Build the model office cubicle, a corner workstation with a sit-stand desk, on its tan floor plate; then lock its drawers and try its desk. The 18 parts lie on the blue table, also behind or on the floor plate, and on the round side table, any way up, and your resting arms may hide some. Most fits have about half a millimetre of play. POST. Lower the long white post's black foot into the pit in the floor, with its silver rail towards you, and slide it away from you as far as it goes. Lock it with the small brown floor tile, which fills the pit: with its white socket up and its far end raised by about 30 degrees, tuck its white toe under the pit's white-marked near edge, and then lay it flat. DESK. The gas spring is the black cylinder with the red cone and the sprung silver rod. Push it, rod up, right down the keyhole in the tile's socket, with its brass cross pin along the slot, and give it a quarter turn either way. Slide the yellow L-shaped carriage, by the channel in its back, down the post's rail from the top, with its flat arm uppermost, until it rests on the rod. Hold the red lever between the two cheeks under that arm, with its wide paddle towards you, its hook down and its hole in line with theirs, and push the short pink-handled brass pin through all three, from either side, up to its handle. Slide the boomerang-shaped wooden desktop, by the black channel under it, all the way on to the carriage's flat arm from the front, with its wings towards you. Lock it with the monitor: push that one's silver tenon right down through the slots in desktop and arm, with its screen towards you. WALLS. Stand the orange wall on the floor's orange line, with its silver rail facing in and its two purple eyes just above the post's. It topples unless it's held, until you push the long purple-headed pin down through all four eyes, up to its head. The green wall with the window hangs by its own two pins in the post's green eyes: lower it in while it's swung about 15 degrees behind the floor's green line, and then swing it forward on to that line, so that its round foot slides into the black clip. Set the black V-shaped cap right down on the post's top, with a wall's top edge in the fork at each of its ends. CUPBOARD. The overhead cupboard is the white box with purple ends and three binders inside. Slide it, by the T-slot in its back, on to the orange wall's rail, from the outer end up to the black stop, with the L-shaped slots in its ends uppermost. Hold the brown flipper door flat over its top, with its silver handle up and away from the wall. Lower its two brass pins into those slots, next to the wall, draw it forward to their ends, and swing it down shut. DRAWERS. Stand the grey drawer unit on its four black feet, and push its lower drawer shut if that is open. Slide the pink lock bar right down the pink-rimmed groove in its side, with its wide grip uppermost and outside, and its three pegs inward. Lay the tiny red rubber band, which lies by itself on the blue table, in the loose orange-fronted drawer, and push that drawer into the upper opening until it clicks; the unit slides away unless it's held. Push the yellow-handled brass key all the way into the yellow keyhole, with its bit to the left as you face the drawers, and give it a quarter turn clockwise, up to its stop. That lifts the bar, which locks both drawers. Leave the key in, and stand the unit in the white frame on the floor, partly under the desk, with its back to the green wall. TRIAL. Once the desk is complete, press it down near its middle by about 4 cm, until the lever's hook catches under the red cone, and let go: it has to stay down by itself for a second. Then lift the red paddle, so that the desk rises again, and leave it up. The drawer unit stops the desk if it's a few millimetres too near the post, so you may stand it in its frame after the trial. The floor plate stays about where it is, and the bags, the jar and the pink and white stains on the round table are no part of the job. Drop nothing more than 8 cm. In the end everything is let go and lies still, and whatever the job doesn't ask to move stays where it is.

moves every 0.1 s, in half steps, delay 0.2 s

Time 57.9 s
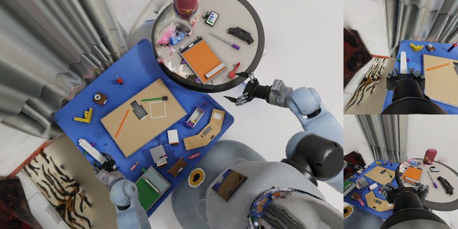C581 R558774324428560535545502589104e659731220 L414822251447572545564499577049e488752135

L498506505e477488502
L498508505e472486502
L491508504
L494508505
